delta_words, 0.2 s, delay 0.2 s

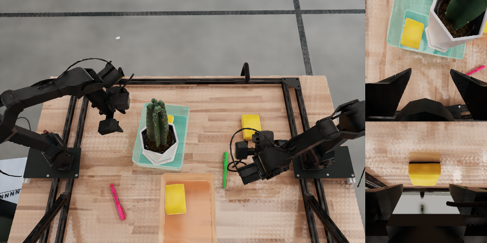R 255 944 385, -3 66 75, -100 0 -4, 79. L -240 873 439, 35 93 -15, 2 -17 -99, 79. Camera 1010, -2 90 45, 100 2 0

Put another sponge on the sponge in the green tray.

R right 12 up 1 away 11 tipaway 4 tipright 2 open 1 L left 15 down 9 near 98 tipnear 5 ccw 9 tipleft 12 open 1
